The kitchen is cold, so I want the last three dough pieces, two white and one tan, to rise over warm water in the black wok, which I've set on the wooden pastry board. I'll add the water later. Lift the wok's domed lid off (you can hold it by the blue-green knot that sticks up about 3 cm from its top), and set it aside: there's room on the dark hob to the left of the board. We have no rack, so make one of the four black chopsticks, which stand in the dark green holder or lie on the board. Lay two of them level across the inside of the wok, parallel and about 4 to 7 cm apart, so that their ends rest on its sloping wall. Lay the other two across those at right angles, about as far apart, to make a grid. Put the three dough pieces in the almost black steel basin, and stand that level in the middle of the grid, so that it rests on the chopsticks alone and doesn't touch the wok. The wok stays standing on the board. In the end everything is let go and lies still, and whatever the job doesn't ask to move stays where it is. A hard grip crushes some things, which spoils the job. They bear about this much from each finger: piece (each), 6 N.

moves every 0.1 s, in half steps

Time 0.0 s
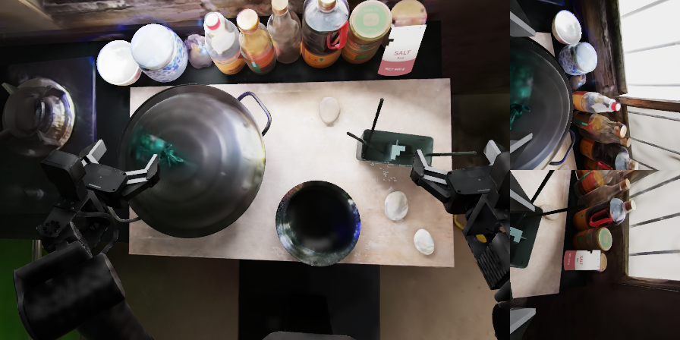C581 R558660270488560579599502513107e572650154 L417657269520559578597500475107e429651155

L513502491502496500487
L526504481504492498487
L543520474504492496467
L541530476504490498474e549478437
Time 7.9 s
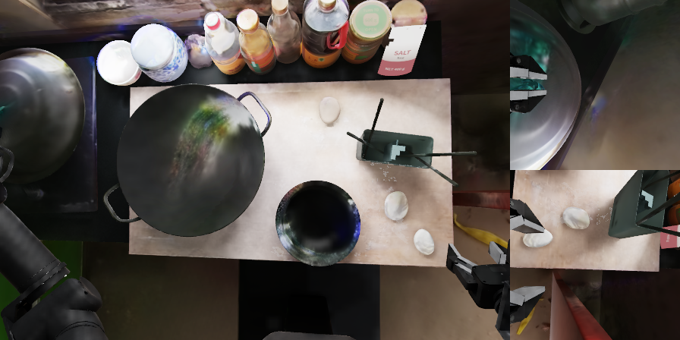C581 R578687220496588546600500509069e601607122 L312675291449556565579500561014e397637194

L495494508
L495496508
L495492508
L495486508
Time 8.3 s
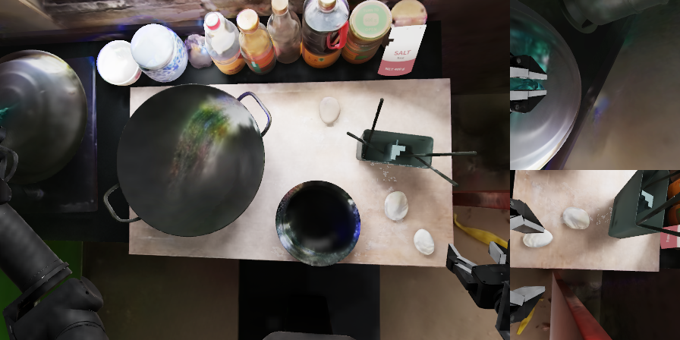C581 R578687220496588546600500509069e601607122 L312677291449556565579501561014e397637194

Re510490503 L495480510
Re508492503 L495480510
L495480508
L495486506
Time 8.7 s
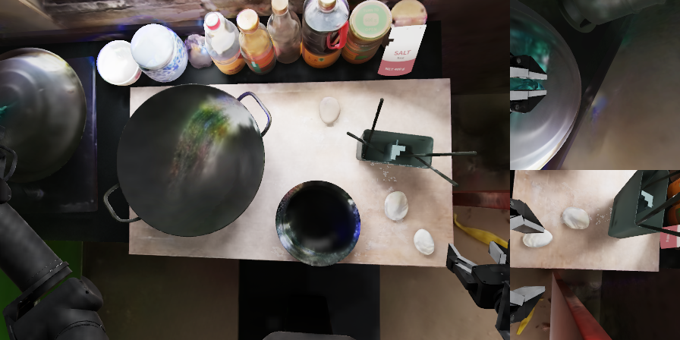C581 R578687220496588547600500509069e602606123 L311676292449555566579500561014e397637195

L496490504
L496492502
L498496500
hold
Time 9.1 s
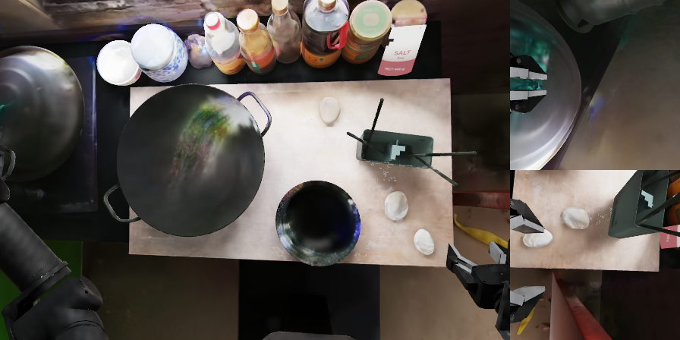C581 R578687220496588546600500509069e602606123 L311675292448554566579500561014e397637195

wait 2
L500504500
L500510500
L500514500
L502516500
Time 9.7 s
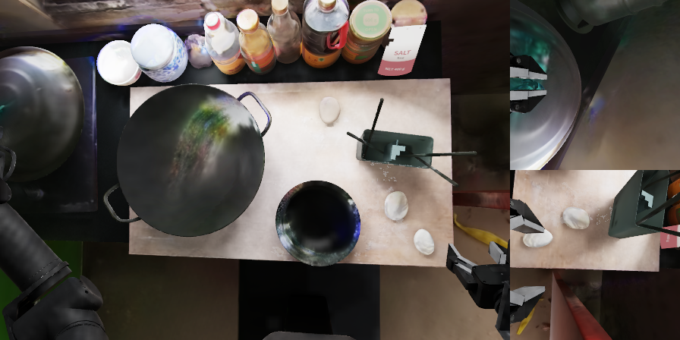C581 R578687220496588546600500509069e602606123 L310676292448554566579500562014e397637195

L504516500
L504516500
L504516500
L502516500
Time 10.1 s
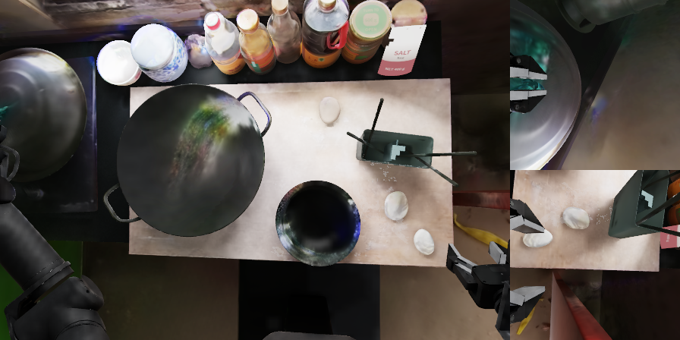C581 R578687220496588546600500509069e602606123 L310678292448554566579500562014e397637195

L502516502
L504518500
L504520498
L504522496
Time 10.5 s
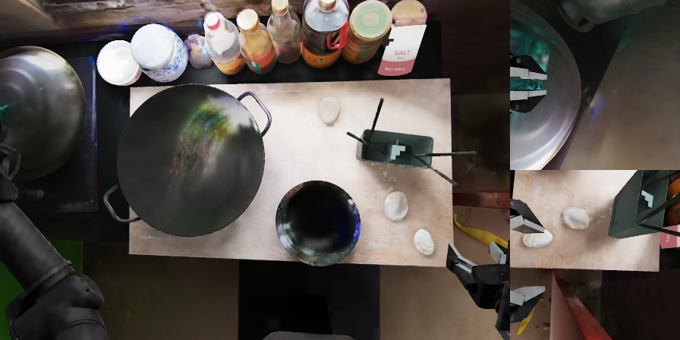C581 R578687220496588546600500509069e602606123 L310679293448553567579500561015e397637196

L506526497
L506528497
L507530495
L509530495
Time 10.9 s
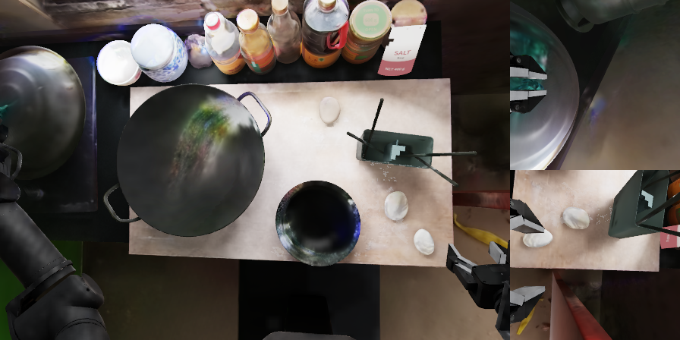C581 R578687220496588546600500509069e602606123 L309680293447552567579500562015e397637196

L511532495494500495490
L511534495494500495490
L511534495
L500500500500500500490
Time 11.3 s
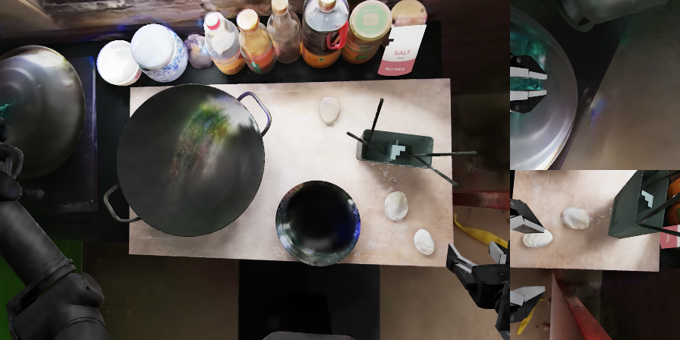C581 R578687220496588546600500509069e602606123 L309680293447552567579500562015e397637197

L500500500
L502506498
L502508498
L502510498
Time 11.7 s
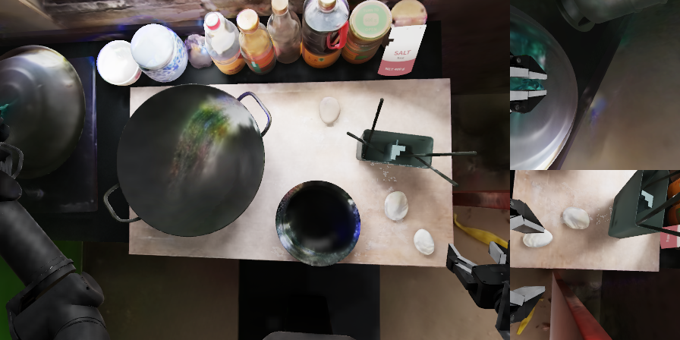C581 R578687220496588546600500509069e602606123 L309680293447552567579500562015e397637197

L502514498
L502512498498500500540
L502510496498500500540
L502510496498500498540
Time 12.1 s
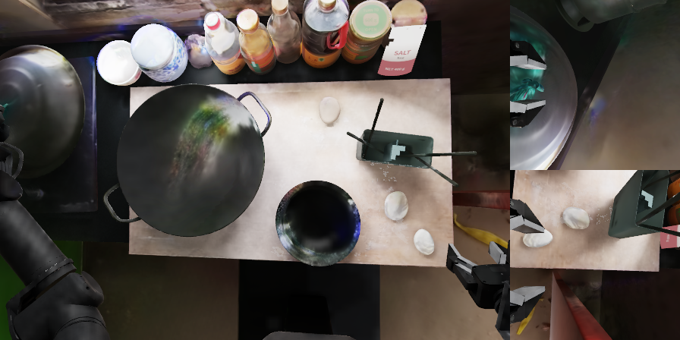C581 R578687220496588546600500509069e602606123 L309680293447552567579500562047e397637197

L502512496498500498521
L504512496498500500509
L504508498
L502506500
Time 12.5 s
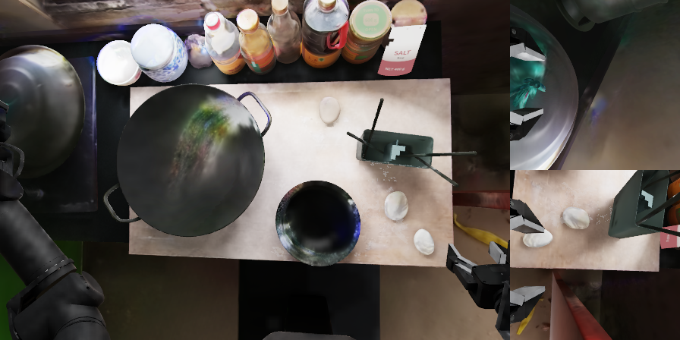C581 R578687220496588546600500509069e602606123 L309681293447552567579500562062e398637197

L500504498
hold
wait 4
L511476495
L519452490
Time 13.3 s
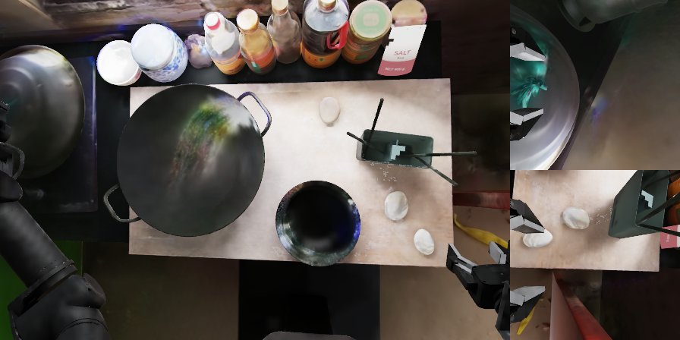C581 R578687220496588546600500509069e602606123 L311679293447553567579501562062e398638195

L538430484502502500500
L557422478
L566444481502506500500
L569468489502508500500
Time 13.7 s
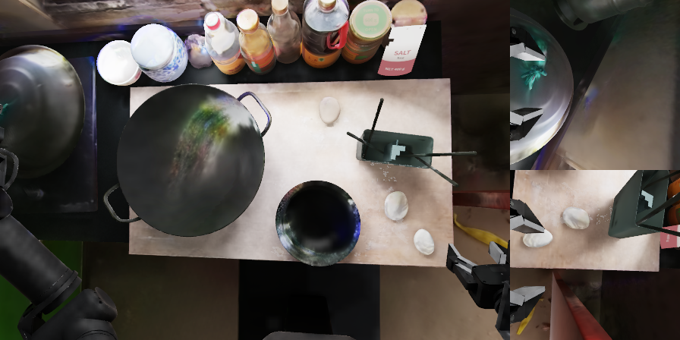C581 R578687220496588546600500509069e602606123 L322665290449552569580500560062e402642188

L572486487500508498500
L545490493
L543496492500504500495
L561496492500506500495
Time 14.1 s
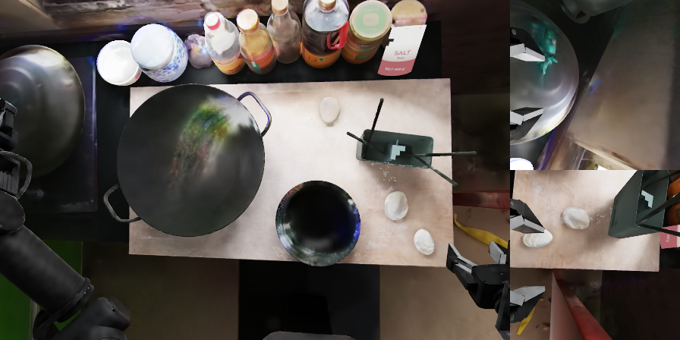C581 R578687220496588546600500509069e602606123 L333663288452552571583499556060e406646184

L575496494500508498500
L549500495
L549498495500506500500
L563496494500508500500
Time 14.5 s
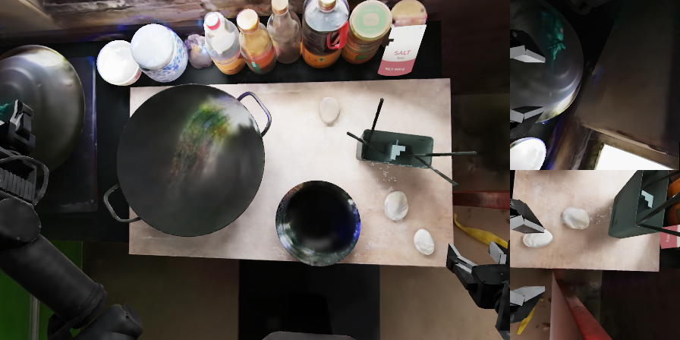C581 R578687220496588546600500509069e602606123 L345662287455552573585499553058e411649180

L575496494500510498500
L549498495
L549498495500506500495
L563496494500506500495
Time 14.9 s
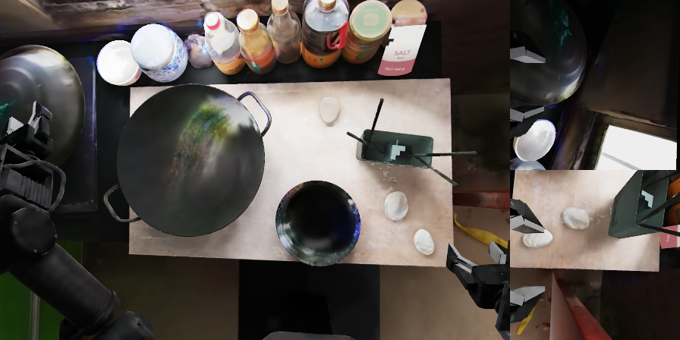C581 R578687220496588546600500509069e602606123 L357661286459551575587499549055e416651176

L577496494502508498500
L551498497502506498500
L549500495500506498500
L563498492500508500500e511502475
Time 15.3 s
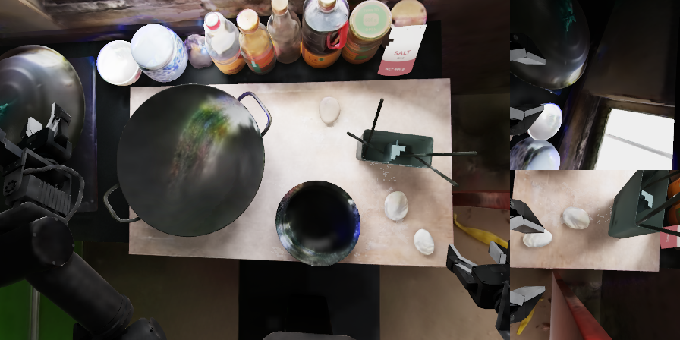C581 R578687220496588546600500509069e602606123 L369660285462551578589498545053e421652173

L577496494500510500500e511502469
L547500493498506500500
L549498495500506498495
L563496494500506498495
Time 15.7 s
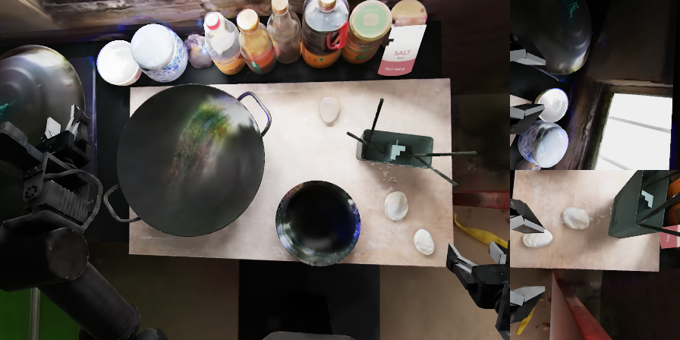C581 R578687220496588546600500509069e602606123 L380659284466551579591498541051e424653169

L577496494500508498500e509498473
L551498497500506500500e493494475
L545500493500508502500
L561496492500508500500
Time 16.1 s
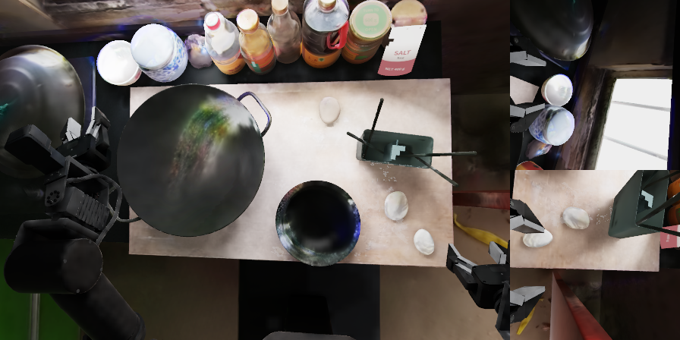C581 R578687220496588546600500509069e602606123 L392658282470550581593498537049e425652164

L575494494500508498500
L551498497500506498500e492494483
L551498495500508498500e484492478
L559498492498508502500
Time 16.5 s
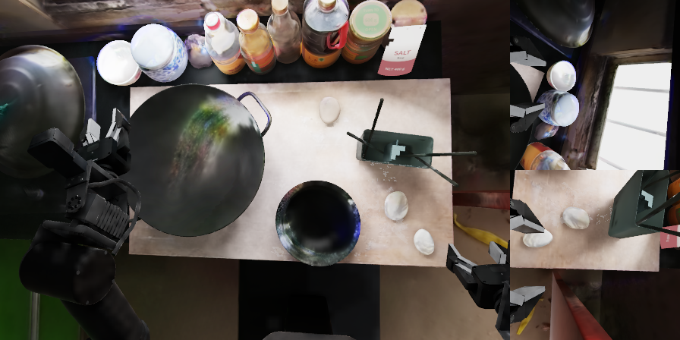C581 R578687220496588546600500509069e602606123 L403657281474550582595497532049e425652161

L577496494500510500500
L551498497500506498500e490494485
L549498495500506498493e482492484
L559496494500508502493
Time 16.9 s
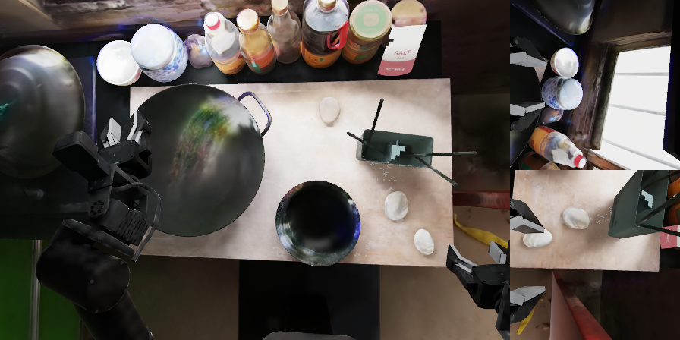C581 R578687220496588546600500509069e602606123 L415656280477550583596496528045e425651159

L577496492500510500500
L551496495500506498500
L551498495500506498500e479492494
L565496495500508500500e472490495
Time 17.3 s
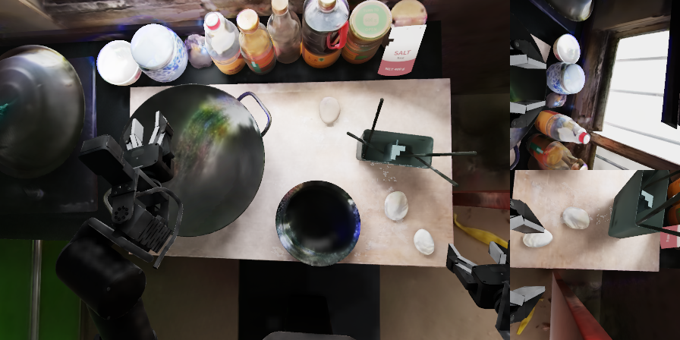C581 R578687220496588546600500509069e602606123 L427655279481550585597496524042e425651158

L575498492500512502500
L551496495500508500500
L551496495500506498500
L565494495502508498500e485498509
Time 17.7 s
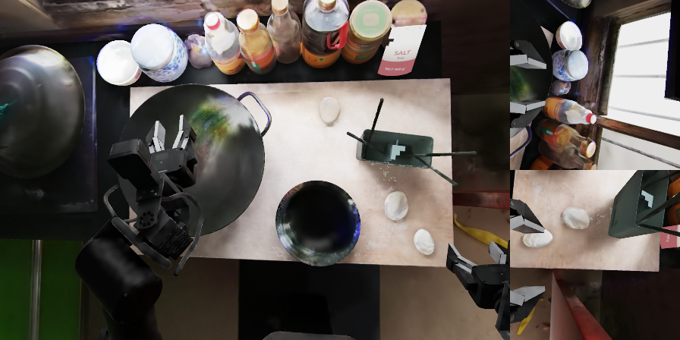C581 R578687220496588546600500509069e602606123 L439654278485550585598496520042e425651158

L579490496502510498500e480498516
L549496497500508500500
L552494499500508498494
L563492496502508500494
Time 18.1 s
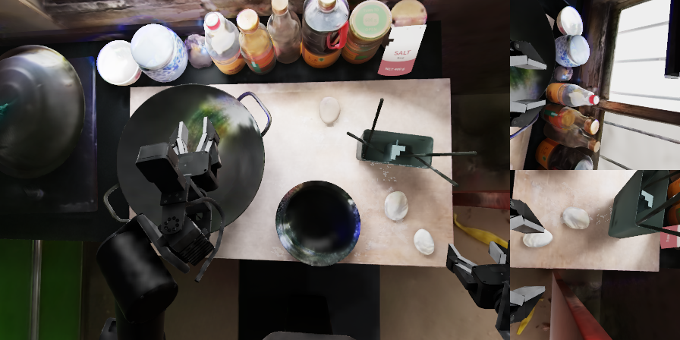C581 R578687220496588546600500509069e602606123 L450653277489550586599496515039e423651160

L579488496502510498495e499506526
L553492497500506498500e487502525
L550494499502508500500
L563494496502508500500
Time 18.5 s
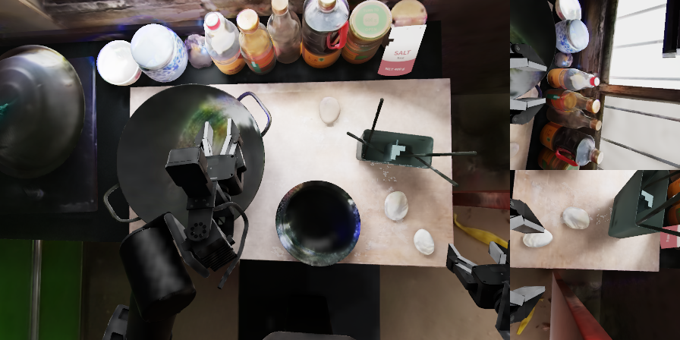C581 R578687220496588546600500509069e602606123 L462652276494549587599495510036e424652164

L577494494500510500500
L551494497500506500500
L550492499502506498500e499504530
L563494496502508500500e500504536
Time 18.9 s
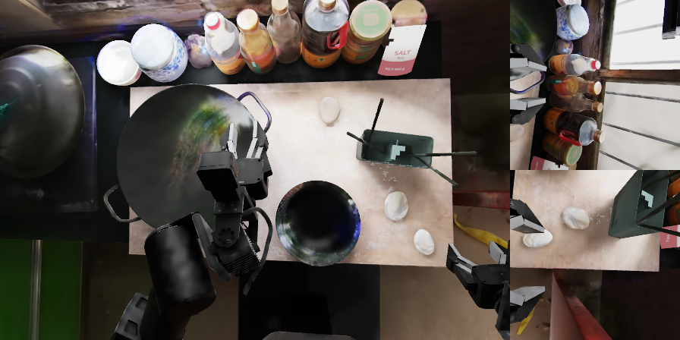C581 R578687220496588546600500509069e602606123 L474651274497549587600495506036e427654169

L577494496500510500500
L550494499500506500500
L552492499502506498493e511504527
L563494496502508500493e517504532
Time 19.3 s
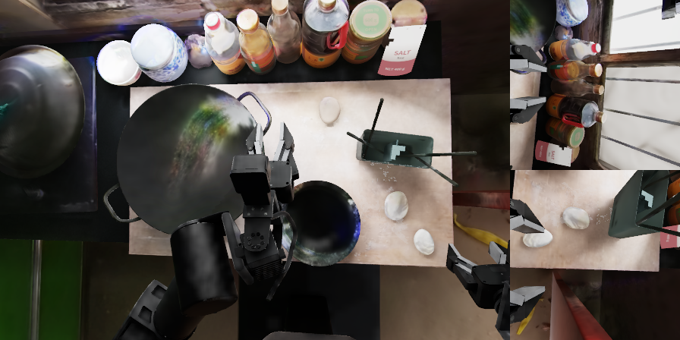C581 R578687220496588546600500509069e602606123 L486650274501548588600494502032e431655174

L577494494500512500500
L549494497500506500500
L548494499502506498500
L563494496502508500500
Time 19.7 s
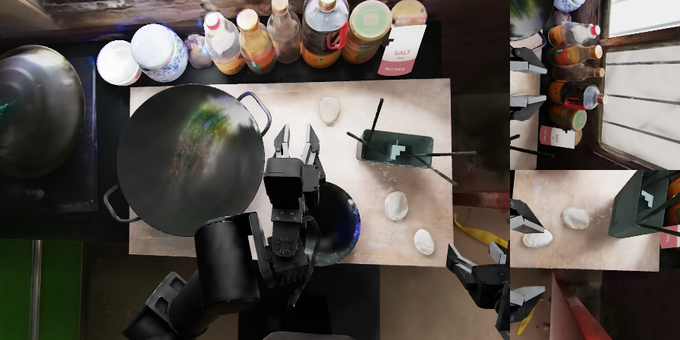C581 R578687220496588546600500509069e602606123 L497649273506548588600494497029e436656178

L577492494500510500500
L551494497
L550500499502506498495e515500526
L564504501502506500495e521498530
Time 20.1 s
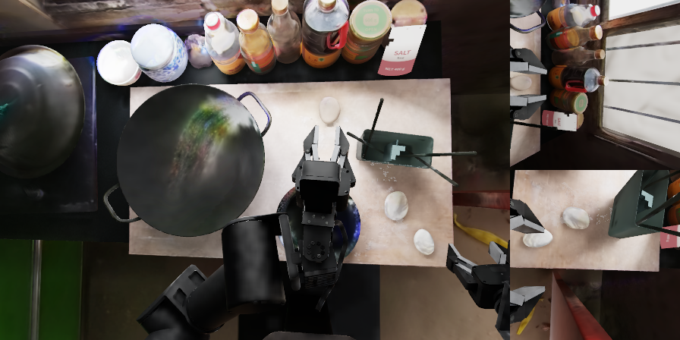C581 R578687220496588546600500509069e602606123 L509648272510548587599494492026e442656181

L574506500502508502500
L550500501
L544518505
L545530511500502500500
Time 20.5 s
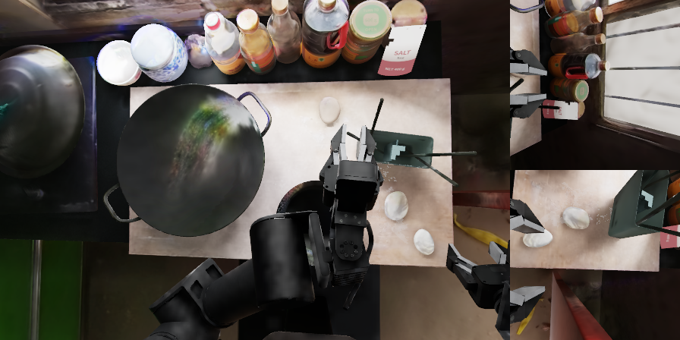C581 R578687220496588546600500509069e602606123 L520651272512547587599494490024e447656185

L547534509e507496527
L537524510e501496530
L523516506
L517516506500502500494
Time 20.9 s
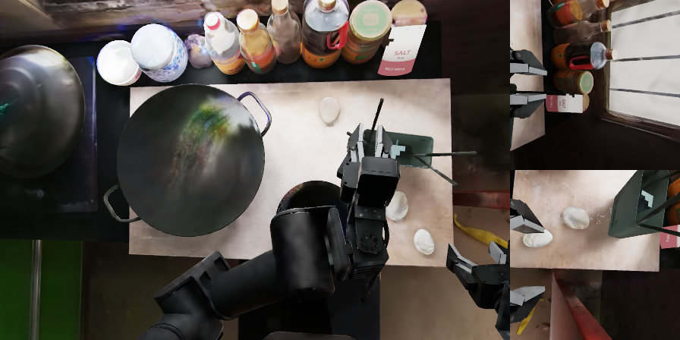C581 R578687220496588546600500509069e602606123 L526656273513547587599494489024e448655189

L515516508500502500494
L513514507e494496521
L514512505e492496523
L509510507
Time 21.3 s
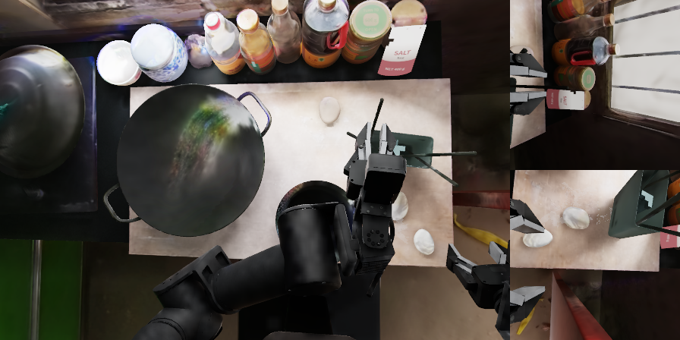C581 R578687220496588546600500509069e602606123 L529658274513547587599493488019e448655192

L508510505
L508510505
L510508505
L508508503e492496521
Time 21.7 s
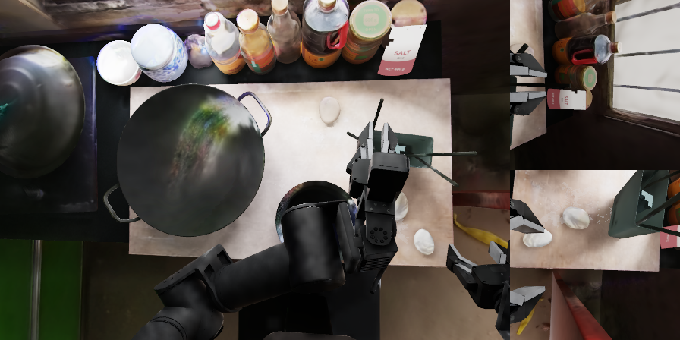C581 R578687220496588546600500509069e602606123 L530660275513548587599493489019e449655193

L506504503e490496521
L499500506
hold
hold
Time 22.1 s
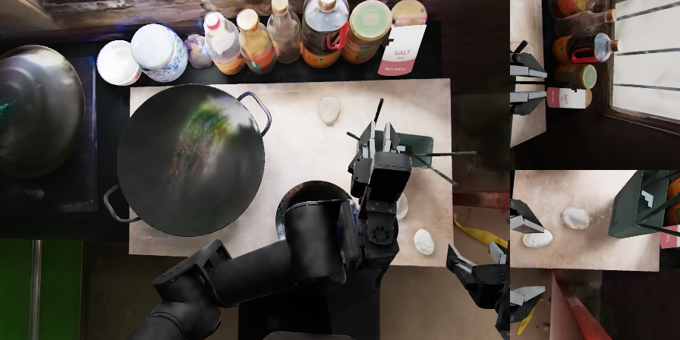C581 R578687220496588546600500509069e602606123 L531660275513547587599494488019e448654195

hold
L501510514
L503516526
L503516528
L502508524
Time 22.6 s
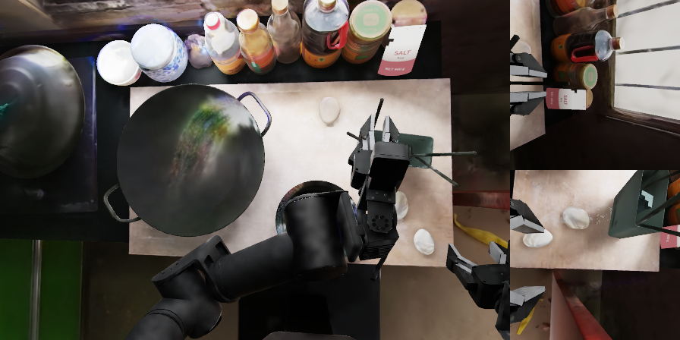C581 R578687220496588546600500509069e602606123 L531664279513548587599494488019e448654197

L502506518e491494527
L502504516e489492529
L500504516
L501506512
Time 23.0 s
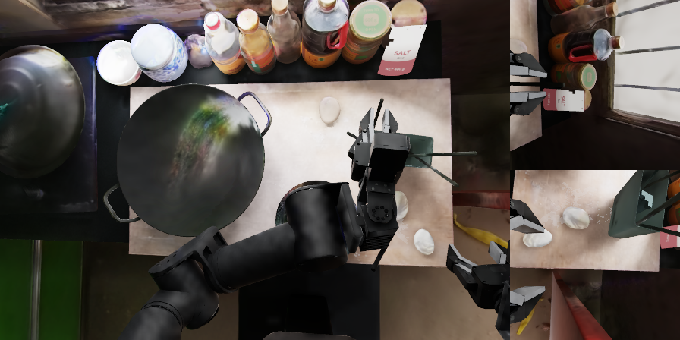C581 R578687220496588546600500509069e602606123 L531665282513547587599494488019e447653201

L503506510
L503504512
L503502510e492492523
L501500506500500498482e490494521
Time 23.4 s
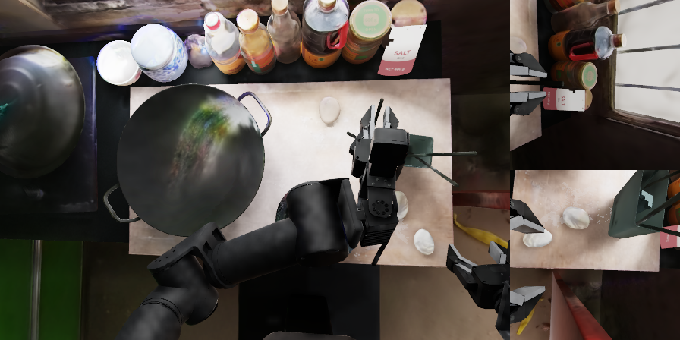C581 R578687220496588546600500509069e602606123 L532666284513548587599493488014e447652203

L499498506502500500482
L500498502502500500491
hold
hold
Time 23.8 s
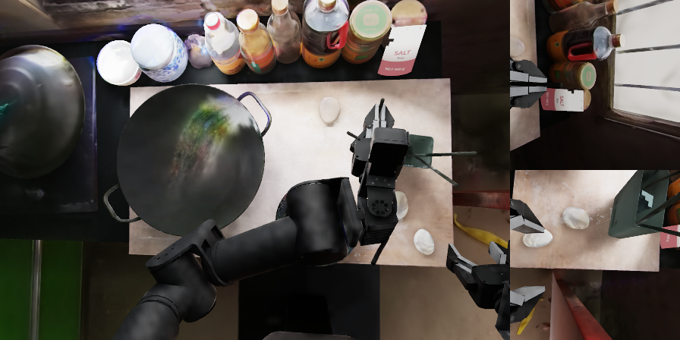C581 R578687220496588546600500509069e602606123 L532666284513547587599494488005e446651205

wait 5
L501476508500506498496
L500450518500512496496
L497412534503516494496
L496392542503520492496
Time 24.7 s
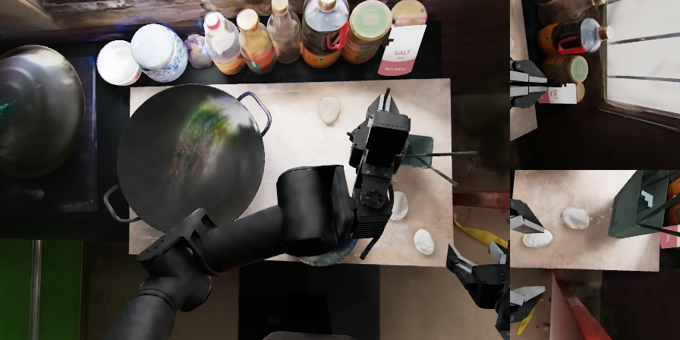C581 R578687220496588546600500509069e602606123 L533655288524548585597491478005e443649210

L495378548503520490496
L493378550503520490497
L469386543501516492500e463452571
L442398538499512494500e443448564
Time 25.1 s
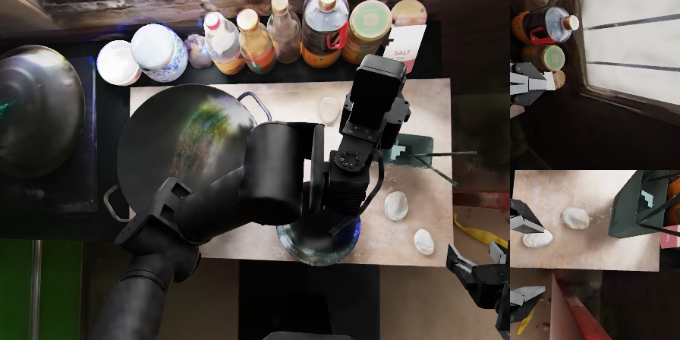C581 R578687220496588546600500509069e602606123 L530634295539548579592483464000e440642222

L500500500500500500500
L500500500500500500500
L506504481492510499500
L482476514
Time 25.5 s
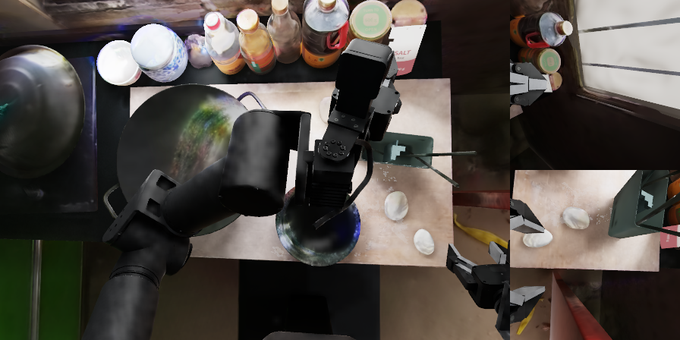C581 R578687220496588546600500509069e602606123 L528632296540548578591483463000e436640225

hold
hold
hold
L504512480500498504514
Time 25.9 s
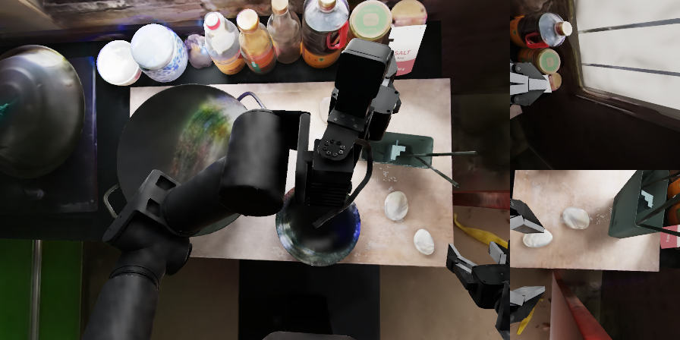C581 R578687220496588546600500509069e602606123 L527632296539547579592484464001e437640224

L506526464501496506507
L510540447501494508510
L508546441501492510505e501518474
L512540445501496508500e498512482
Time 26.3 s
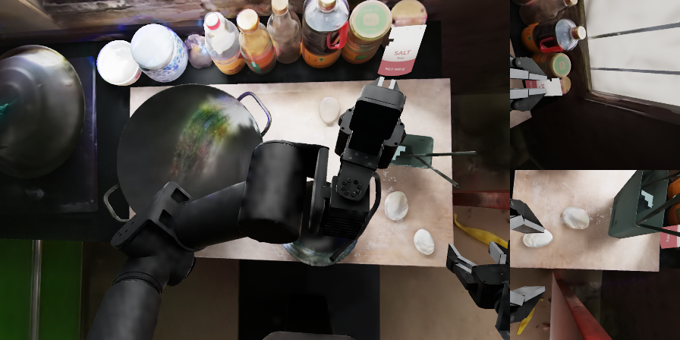C581 R578687220496588546600500509069e602606123 L529638286533548581594490468011e438643220

L509544449501496510509
L508548446501492510508
L512544447501494508505
L512548459499498506500
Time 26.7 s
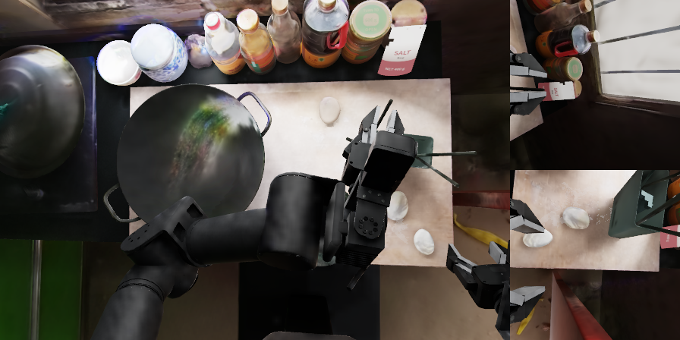C581 R578687220496588546600500509069e602606123 L530647277525548584596497473019e439647214

L511552473500498504500
L508550481
L506542484498500504500
L501528490e508512477
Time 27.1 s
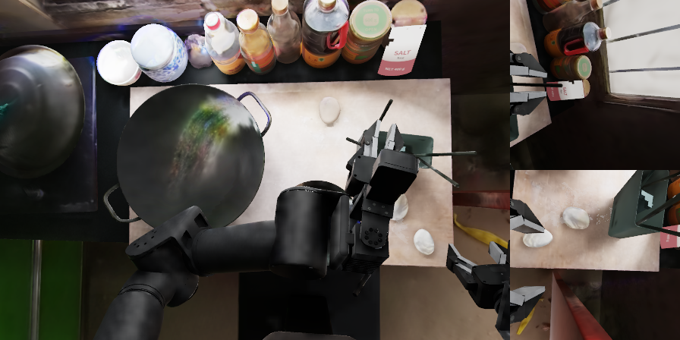C581 R578687220496588546600500509069e602606123 L531655274524548584596499474019e439649211

L502522496e508512477
L502524498
L502522500
L502518500
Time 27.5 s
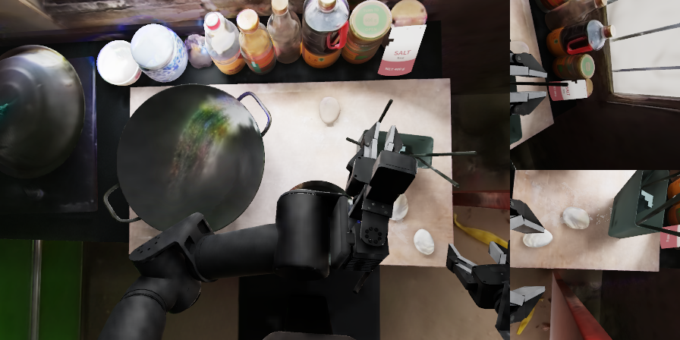C581 R578687220496588546600500509069e602606123 L532658274524549584596499474019e440650208

L500516500
L500516500
L500516500
L500516500
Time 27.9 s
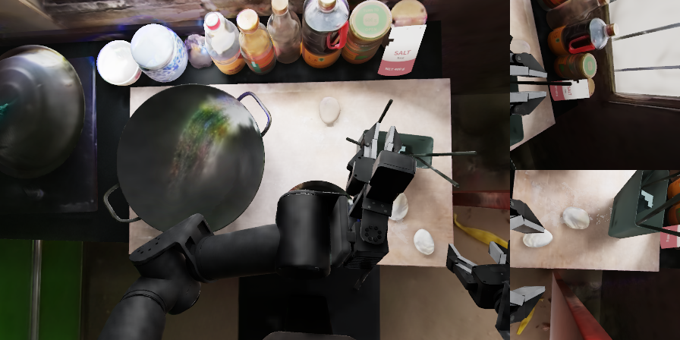C581 R578687220496588546600500509069e602606123 L532660274524549584596499474019e439650207

L500512500
L500508498
L500504498
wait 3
L502514516
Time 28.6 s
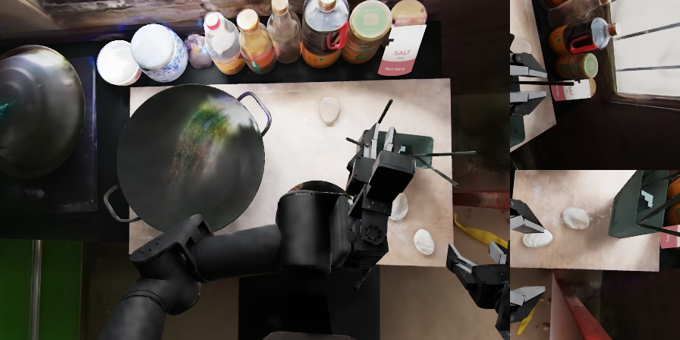C581 R578687220496588546600500509069e602606123 L533662274524549584596499473019e439650207

L507520529
L505518533
L505510529
L504508524
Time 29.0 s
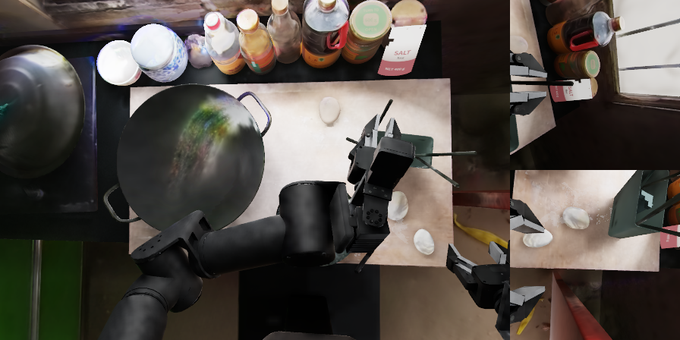C581 R578687220496588546600500509069e602606123 L534666279524550584596499473019e440650209

L504506521
L502504516
L503502514
L503502514
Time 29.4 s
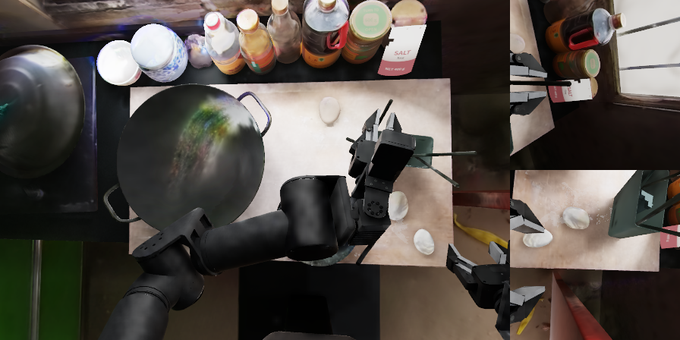C581 R578687220496588546600500509069e602606123 L534668282524550584596499473019e441649210

L503502514e500490520
L503502514e498490522
L499500512
L497500506502498502481
